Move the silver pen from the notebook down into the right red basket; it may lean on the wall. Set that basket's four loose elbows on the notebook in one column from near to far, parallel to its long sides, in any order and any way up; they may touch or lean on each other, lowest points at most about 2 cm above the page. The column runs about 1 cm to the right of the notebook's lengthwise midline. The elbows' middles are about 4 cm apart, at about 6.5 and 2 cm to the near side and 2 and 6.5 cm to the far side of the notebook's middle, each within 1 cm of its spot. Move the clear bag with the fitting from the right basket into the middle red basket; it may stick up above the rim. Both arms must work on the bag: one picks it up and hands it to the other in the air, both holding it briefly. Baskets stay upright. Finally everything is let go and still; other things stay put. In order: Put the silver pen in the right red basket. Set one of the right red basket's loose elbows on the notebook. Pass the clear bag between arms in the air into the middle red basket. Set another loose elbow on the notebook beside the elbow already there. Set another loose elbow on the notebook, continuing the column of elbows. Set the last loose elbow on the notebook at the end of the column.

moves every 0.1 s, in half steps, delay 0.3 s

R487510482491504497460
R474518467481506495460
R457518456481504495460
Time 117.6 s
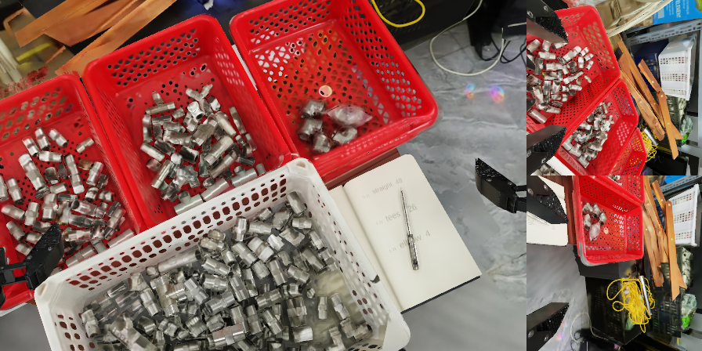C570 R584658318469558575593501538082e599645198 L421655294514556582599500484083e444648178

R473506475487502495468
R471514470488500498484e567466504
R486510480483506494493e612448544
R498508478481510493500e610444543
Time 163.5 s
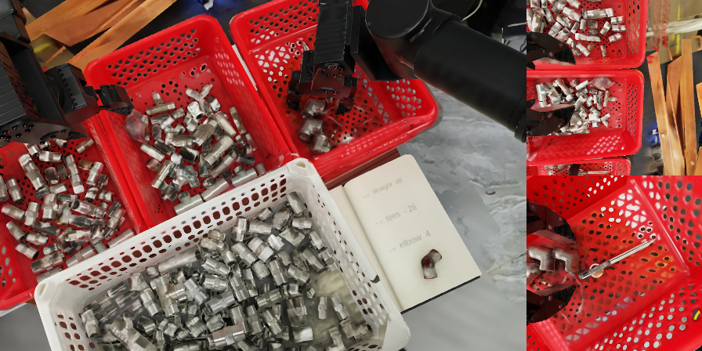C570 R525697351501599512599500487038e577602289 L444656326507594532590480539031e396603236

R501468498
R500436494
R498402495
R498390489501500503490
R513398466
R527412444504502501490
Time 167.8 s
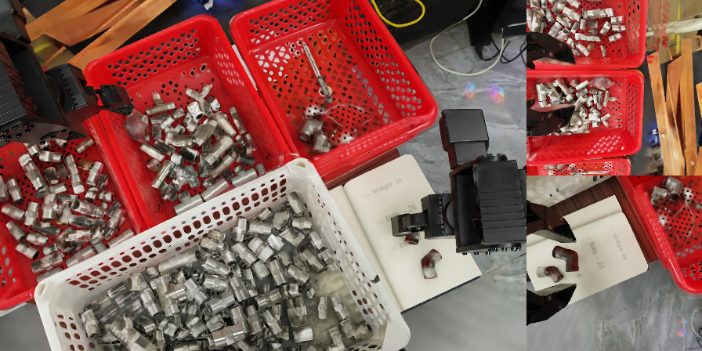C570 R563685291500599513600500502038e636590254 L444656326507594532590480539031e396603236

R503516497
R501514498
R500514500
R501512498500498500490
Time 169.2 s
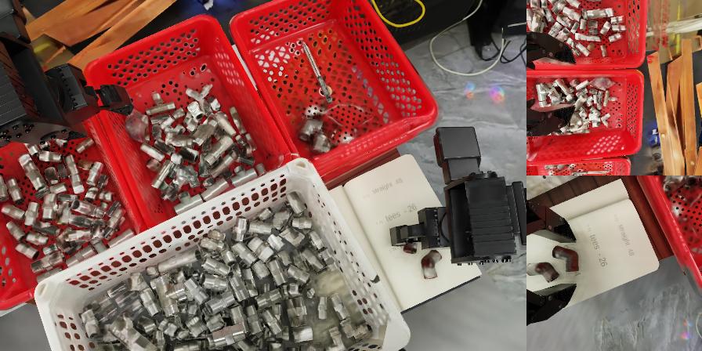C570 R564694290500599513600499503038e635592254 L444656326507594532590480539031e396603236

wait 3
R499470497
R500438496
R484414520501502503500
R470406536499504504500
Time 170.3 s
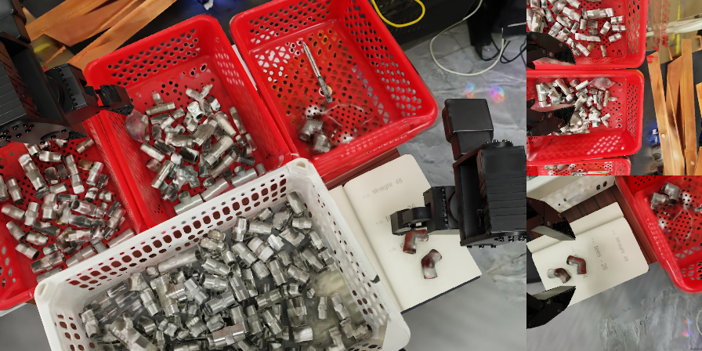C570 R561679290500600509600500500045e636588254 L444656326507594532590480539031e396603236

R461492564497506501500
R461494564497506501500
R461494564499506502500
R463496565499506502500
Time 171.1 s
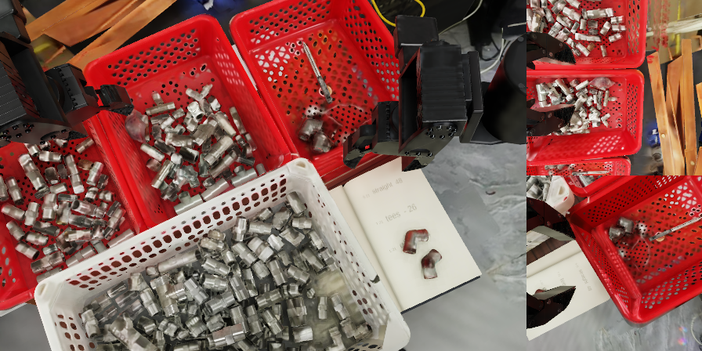C570 R544673314497600506600503494045e620591274 L444656326507594532590480539031e396603236

R464514561499506502500
R466524558499506502500
R469528550497506501500
R484518532
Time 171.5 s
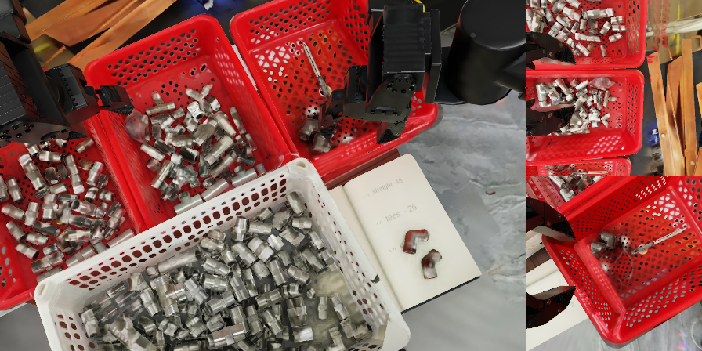C570 R536674326497600504599504490045e608593282 L444656326507594532590480539031e396603236

R490522522498504499500
R489526519
R488528515497502501500
R494522515
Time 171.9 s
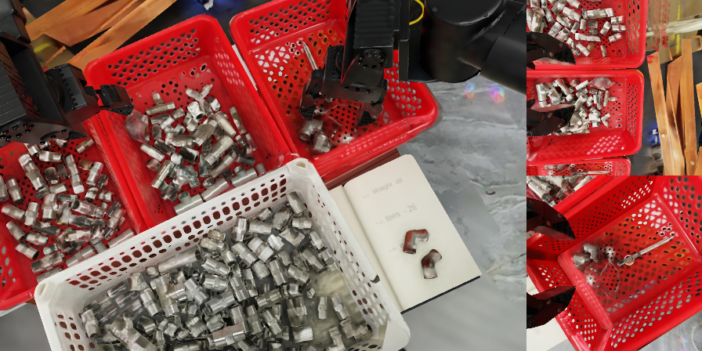C570 R529678336495600503599505487045e596595287 L444656326507594532590480539031e396603236

R496518511
R495514509
R495512507498502499500
R495512507
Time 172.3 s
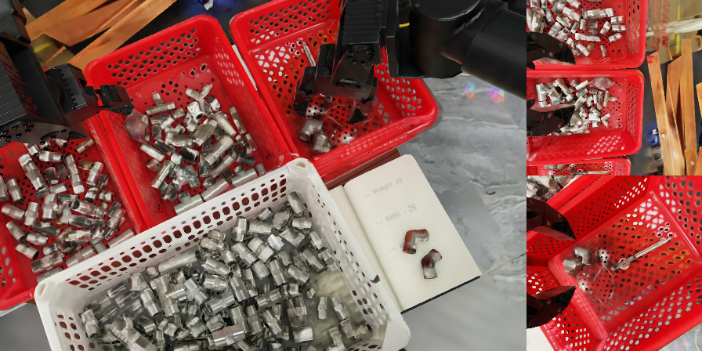C570 R527682339495600502599505485045e592596288 L444656326507594532590480539031e396603236

R495512507
R496512505
R498508506
R499506502
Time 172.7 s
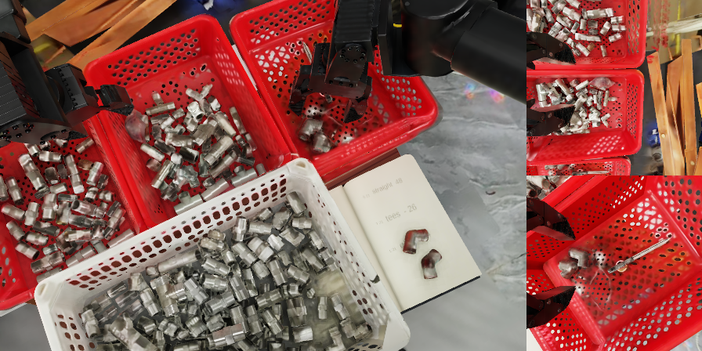C570 R525685341495600501599505484045e588597289 L444656326507594532590480539031e396603236

hold
hold
hold
hold
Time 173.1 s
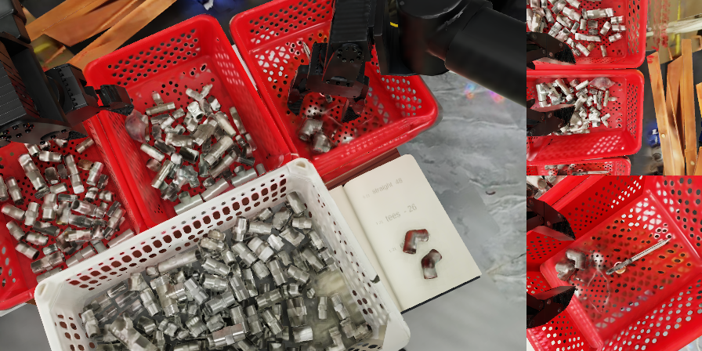C570 R525686342495600501599505484045e586598289 L444656326507594532590480539031e396603236

R499518497491504501500
R497530497487508500500
R501526498490506498500
R503522499
R502520501
R501520498
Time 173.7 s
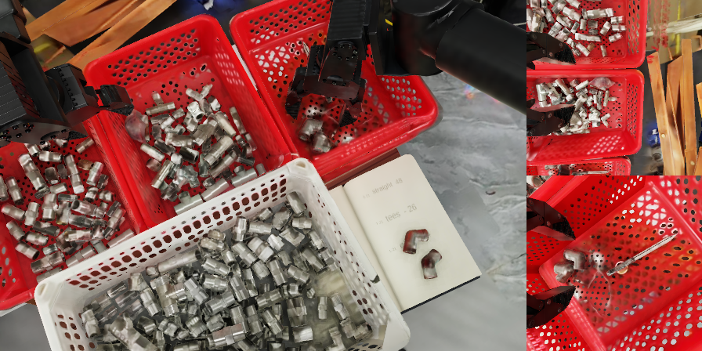C570 R524690341495600496598504481045e582599289 L444656326507594532590480539031e396603236

R499516497e491520495
R498512499e491520495
R494512498
R498510499
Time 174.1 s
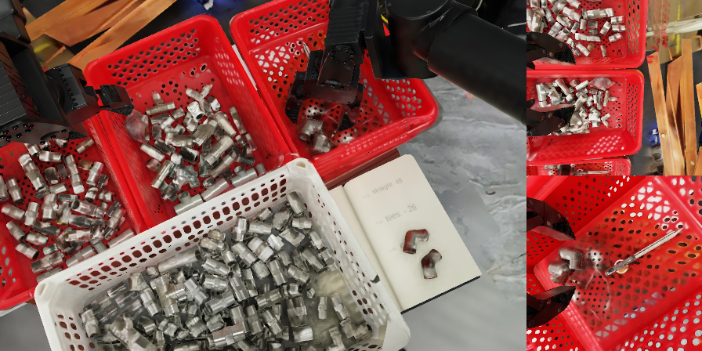C570 R525694341495600495598503481045e579601289 L444656326507594532590480539031e396603236

R498512499
R498506499
hold
hold
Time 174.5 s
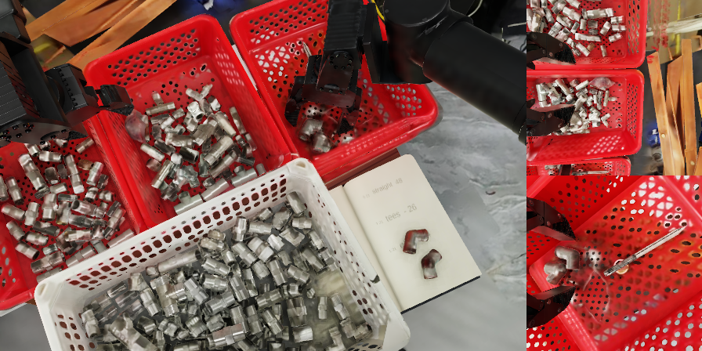C570 R524696341495600494598504481045e578604288 L444656326507594532590480539031e396603236

hold
R500500500500502500460
R500500500500502500460
R502500501498500499464
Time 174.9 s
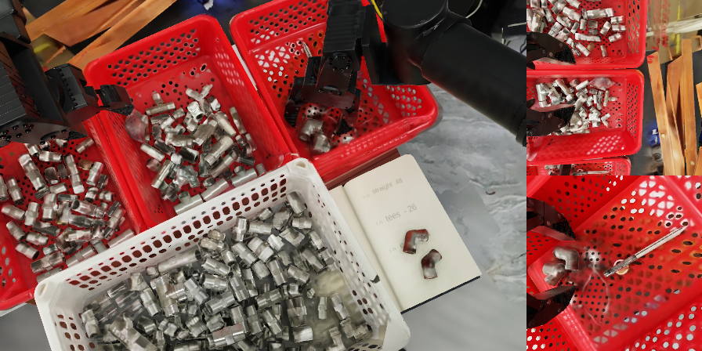C570 R524697341495600494598504481045e577604288 L444656326507594532590480539031e396603236

R503500499498500499465
R502500501500500500465
hold
hold
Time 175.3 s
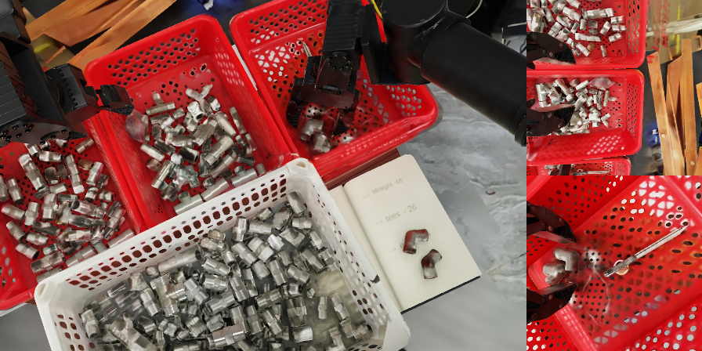C570 R524697341495600494598504480036e577604288 L444656326507594532590480539031e396603236

R504468501
R505438504
R504406506
R503392497
R521400472
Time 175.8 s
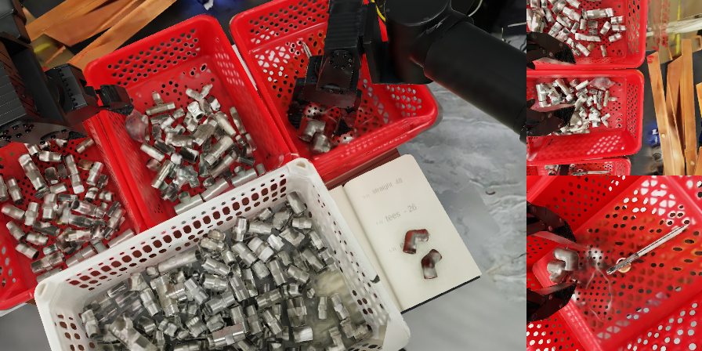C570 R525694340496600493598503480036e580603288 L444656326507594532590480539031e396603236

R536414449
R524454464
R498482489
R494496498
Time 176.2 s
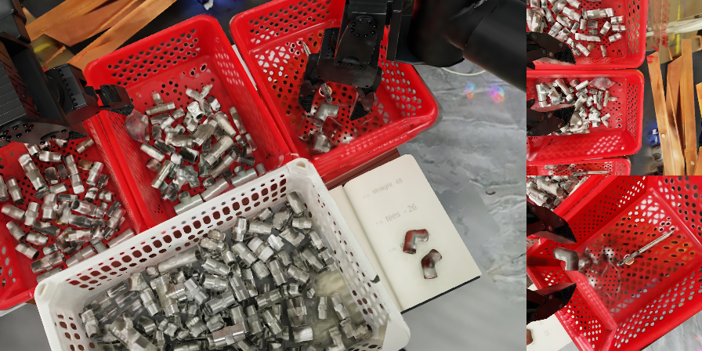C570 R528676338495600494598503480036e590597288 L444656326507594532590480539031e396603236

R497496501
R497496501
R497496501
R497496501
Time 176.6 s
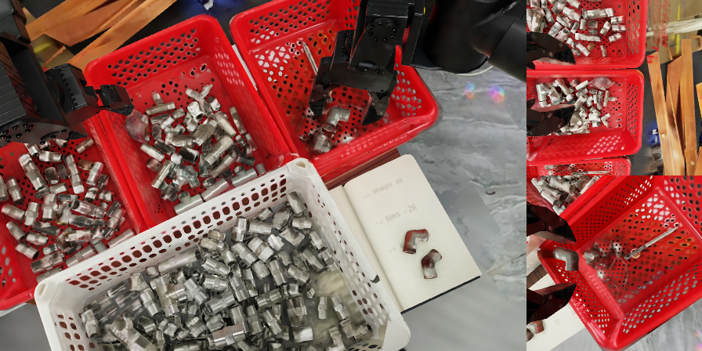C570 R531671333495600494598504480036e598595286 L444656326507594532590480539031e396603236

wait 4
R520500480500496500490
R539500459500494500490
R552504447500492500490
R549504443500490500490
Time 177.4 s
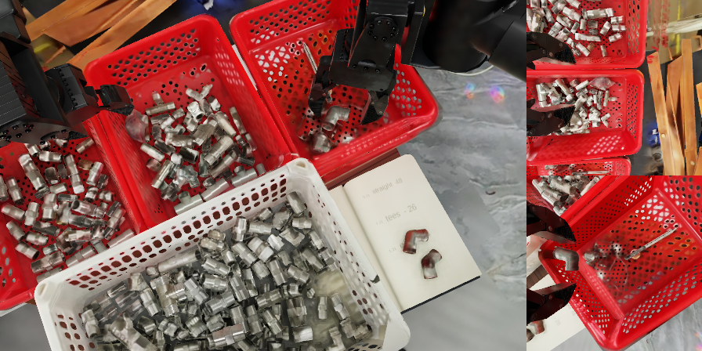C570 R531670333495600494598504480036e598595286 L444656326507594532590480539031e396603236

R542504450500492500490
R542506451500492500490
R545510446498490499490e548480469
R544512450498490499490e543478471
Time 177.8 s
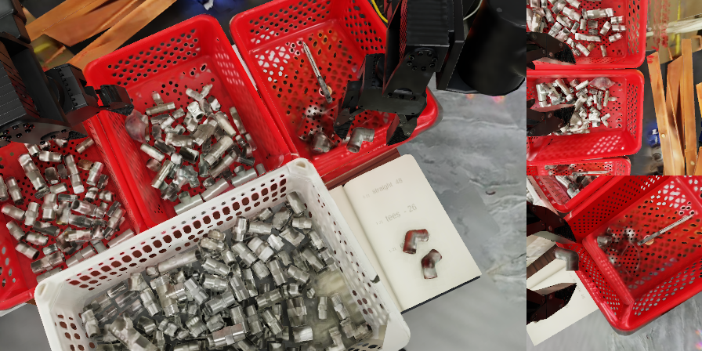C570 R541670323495600494599504486036e610594280 L444656326507594532590480539031e396603236

R542520451500490500490
R542528450500490500490
R540532451498492499490
R533542457498492499490
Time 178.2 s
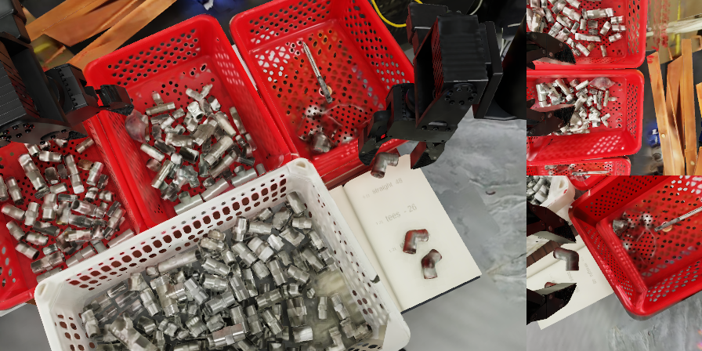C570 R549672313496600494600504493036e619592274 L444656326507594532590480539031e396603236

R527552461498492499490
R525552462498494499490
R515532476
R510528485498498499490
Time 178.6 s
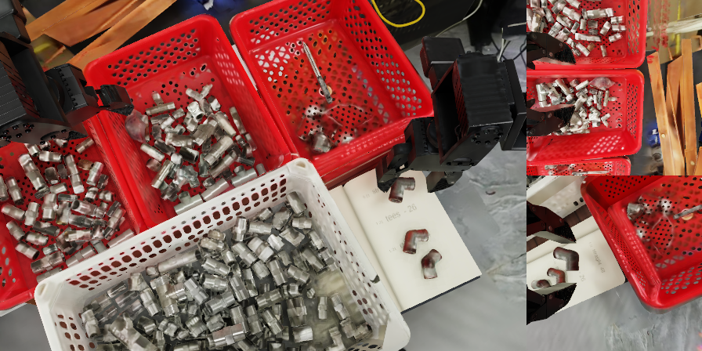C570 R556679305496600494600504499036e625592268 L444656326507594532590480539031e396603236

R506532489
R507534488
R505528491
R505522493498498499490
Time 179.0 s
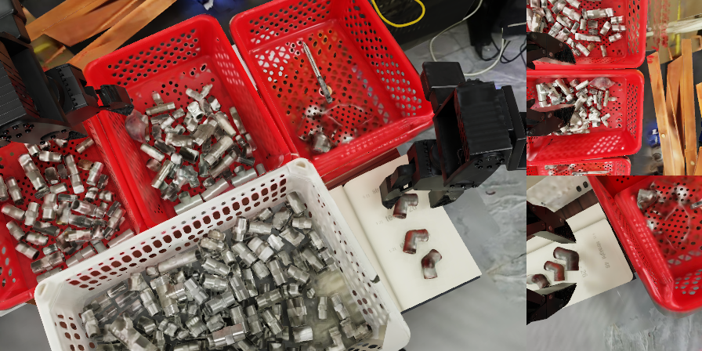C570 R559685302496600494600504502036e627593266 L444656326507594532590480539031e396603236

R505518493
R504518495
R504518495
R503516493
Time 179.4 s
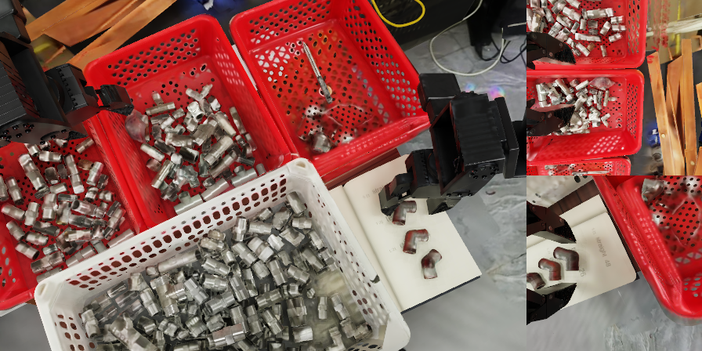C570 R559690300497600493600504502036e626595266 L444656326507594532590480539031e396603236

R503516493
R504512495
R503508497
R503504499
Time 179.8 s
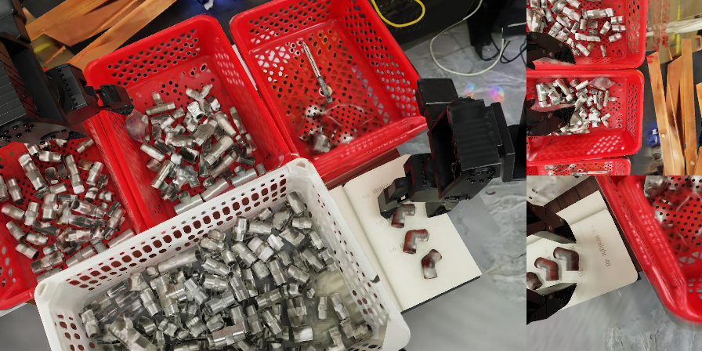C570 R559692300497600493600504503036e626596266 L444656326507594532590480539031e396603236

R503504499
R503504497
R501504496
R501504496
R501504496
R501504496
R501504496
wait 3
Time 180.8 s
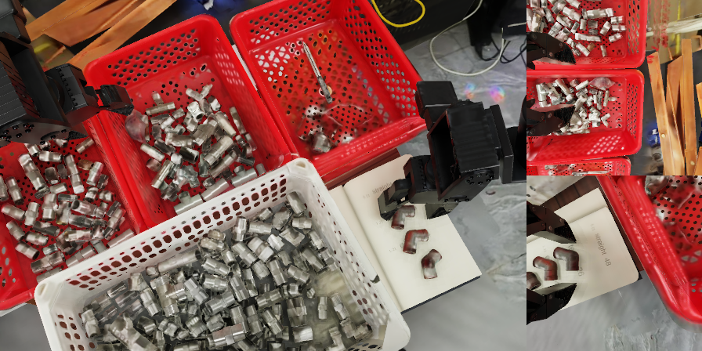C570 R560693299497600493600503503036e626596266 L444656326507594532590480539031e396603236

hold
R502500501500500500514
R500500500500500500509
R502500501500500500507
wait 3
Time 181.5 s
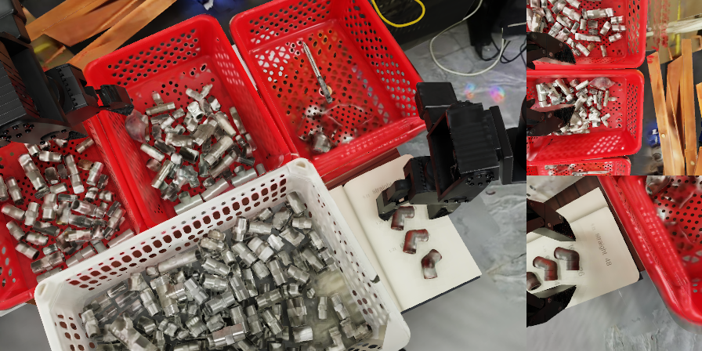C570 R560694299497600493600504503042e626596266 L444656326507594532590480539031e396603236

hold
R503470503
R502438505
R500424513506484502500
R498428512507468505500
R489442519505464504500
